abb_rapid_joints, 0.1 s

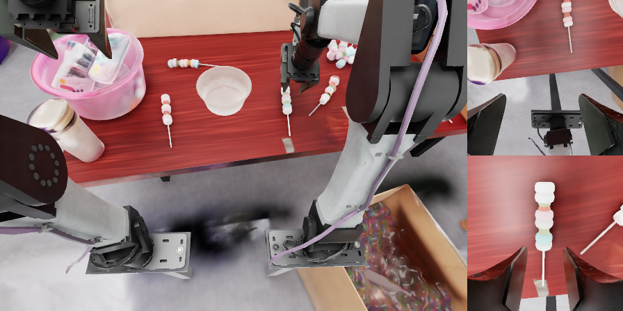R joints 0 107 79 -37 0 3, 416 -191 84, 43 -1 -90, -5 -100 -2, 43. L joints 12 87 109 -86 5 11, 279 241 308, 45 1 -89, 0 -100 -1, 87. Camera -83 -3 566, 50 -3 -87, -3 -100 1
T_ROB_R: MoveAbsJ [-0.3,107.4,79.5,-36.6,0.4,3.0], vmax, fine, tool0;
T_ROB_R: g_MoveTo 43.0;
T_ROB_L: MoveAbsJ [12.0,86.6,109.2,-86.3,4.7,10.9], vmax, fine, tool0;
T_ROB_L: g_MoveTo 87.0;

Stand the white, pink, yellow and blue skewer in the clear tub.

T_ROB_R: MoveAbsJ [0.5,109.3,79.2,-34.5,1.4,3.8], vmax, fine, tool0;
T_ROB_R: g_MoveTo 42.6;
